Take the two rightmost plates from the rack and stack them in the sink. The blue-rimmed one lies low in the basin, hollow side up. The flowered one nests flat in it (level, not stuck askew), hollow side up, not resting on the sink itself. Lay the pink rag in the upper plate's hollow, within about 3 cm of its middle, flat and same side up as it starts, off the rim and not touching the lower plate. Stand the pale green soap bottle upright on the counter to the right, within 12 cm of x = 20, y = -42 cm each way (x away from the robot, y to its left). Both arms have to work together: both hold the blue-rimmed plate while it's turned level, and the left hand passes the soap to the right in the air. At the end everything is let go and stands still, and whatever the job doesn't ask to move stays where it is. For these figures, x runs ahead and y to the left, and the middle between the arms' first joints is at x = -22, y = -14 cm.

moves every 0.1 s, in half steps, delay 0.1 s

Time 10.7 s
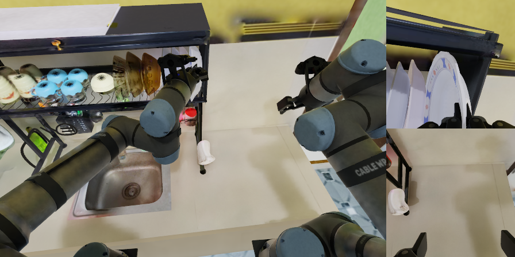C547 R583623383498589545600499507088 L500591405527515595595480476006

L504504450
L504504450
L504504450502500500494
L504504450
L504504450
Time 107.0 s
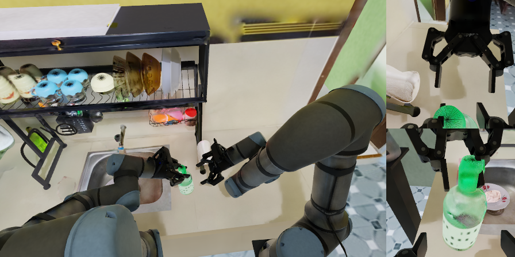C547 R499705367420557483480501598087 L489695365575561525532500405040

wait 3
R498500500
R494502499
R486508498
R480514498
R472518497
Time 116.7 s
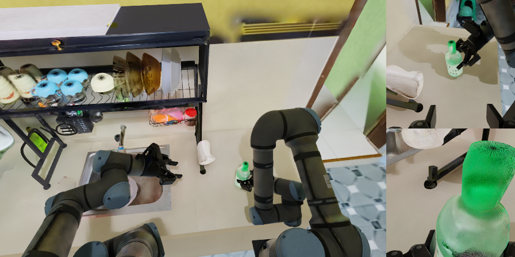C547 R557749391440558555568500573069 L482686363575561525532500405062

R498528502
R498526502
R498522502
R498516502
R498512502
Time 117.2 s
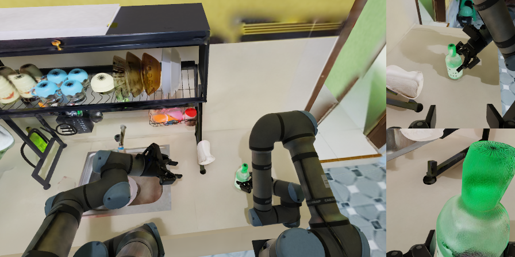C547 R557753390440558555568500573069 L482686363575561525532500405062

R500508502
R500504502
R498502504502498500519
R498500504502498500519
R500498502502498500519
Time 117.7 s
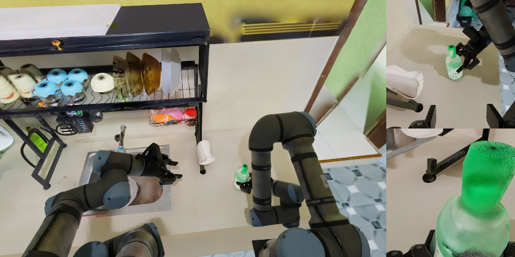C547 R557754390440558555568500573069 L482686363575561525532500405062

R502496498500498500519
R507490495500500500519
R511484489500500500506
R516478486
R518472482
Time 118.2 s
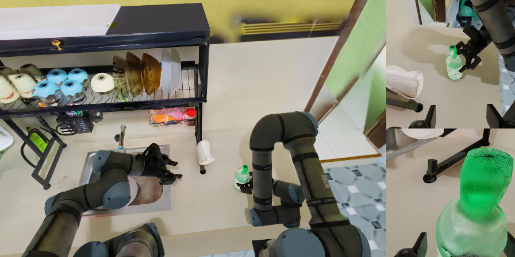C547 R558753390440558555567500574087 L482686363575561525532500405062

R521470480
R523468479
R523466479
R523466477
R523468479
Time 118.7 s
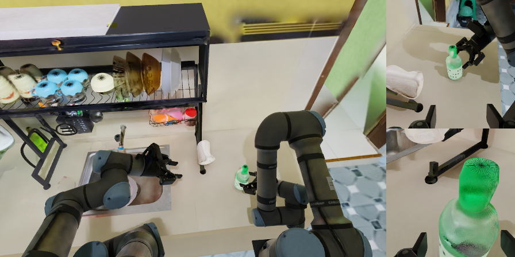C547 R561749387440557555567500574087 L482686363575561525532500405062

R523468479
R518474482
R516478486
R509486491
R507490495
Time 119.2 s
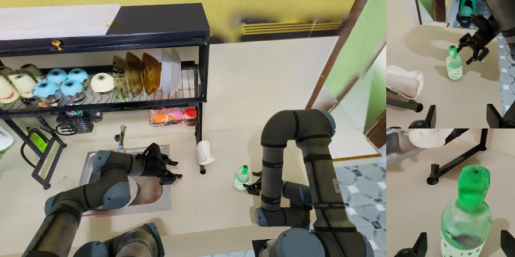C547 R564745384440557555567500574087 L482686363575561525532500405062

R502494496
R502496498
hold
hold
hold
hold
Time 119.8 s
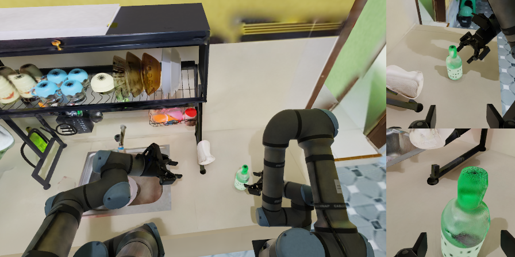C547 R565744384440557555567500574087 L482686363575561525532500405062

hold
hold
hold
hold
hold
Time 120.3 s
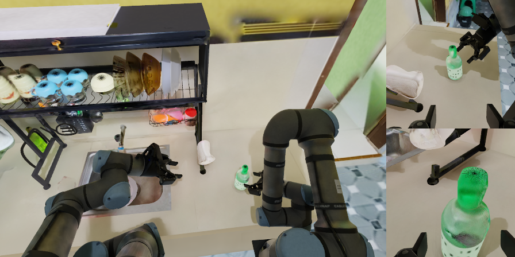C547 R565744384440558555567500574087 L482686363575561525532500405062

hold
hold
hold
hold
hold
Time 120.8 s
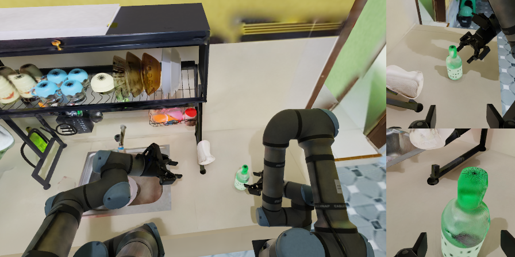C547 R565744384440558555567500574087 L482686363575561525532500405062

hold
hold
hold
hold
hold
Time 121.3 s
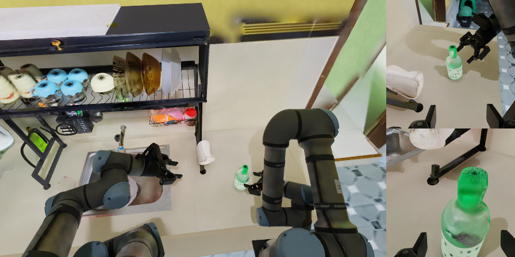C547 R565744384440558555567500574087 L482686363575561525532500405062

done
